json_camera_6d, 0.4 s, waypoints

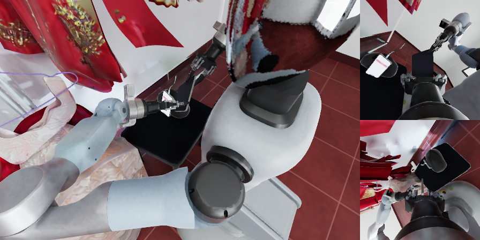R 48 -159 789, -56 69 46, 79 27 55, 43. L 9 -71 803, 82 -15 55, 56 2 -83, 93. Camera 1297, -1 -59 -81
{"right": {"position": [0.048, -0.159, 0.789], "rotation": [-0.256, -0.668, 0.698, 0.790, 0.271, 0.549], "gripper": 0.043}, "left": {"position": [0.009, -0.071, 0.803], "rotation": [-0.112, -0.989, -0.097, 0.560, 0.017, -0.828], "gripper": 0.093}}

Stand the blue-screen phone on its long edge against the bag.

{"right": {"position": [0.046, -0.155, 0.792], "rotation": [-0.254, -0.667, 0.701, 0.793, 0.271, 0.545], "gripper": 0.000}, "left": {"position": [0.009, -0.071, 0.803], "rotation": [-0.112, -0.989, -0.097, 0.560, 0.018, -0.829], "gripper": 0.053}}
